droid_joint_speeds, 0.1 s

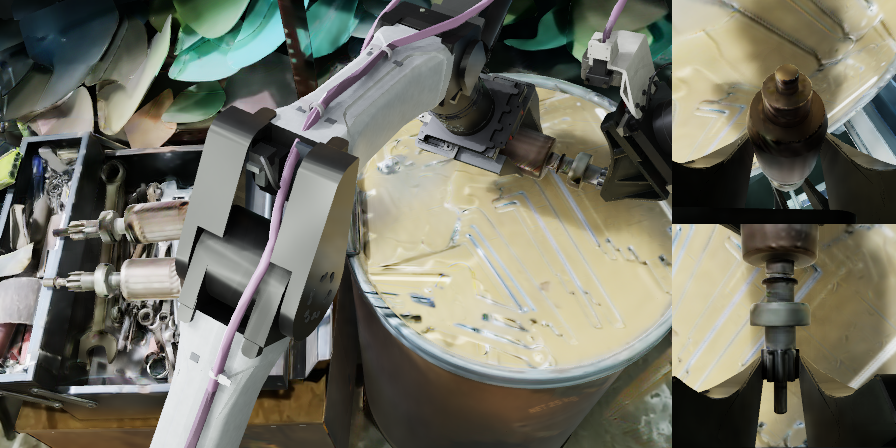R joints -11 123 92 -51 -39 -66, 429 -207 57, 23 60 -76, 87 -48 -12, 26. L joints -27 143 121 -45 12 -90, 478 -115 51, 26 -36 -90, 81 -42 40, 49. Camera -1 7 697, 51 11 -86, 5 -99 -9

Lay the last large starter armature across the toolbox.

[-0.02, -0.22, -0.02, -0.31, -0.01, -0.07, 1.00, -0.07, -0.29, -0.23, -0.06, -0.07, -0.08, 0.94]
